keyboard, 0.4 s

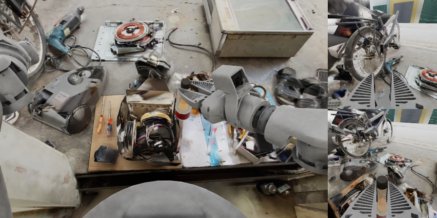R 65 443 319, -53 53 67, 77 -3 63, 26. L -441 394 442, -49 43 76, 84 0 54, 45. Camera 827, 0 87 49, 100 0 0

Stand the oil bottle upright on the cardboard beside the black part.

R> a110 r1 s13 i1 e1 j2 x26
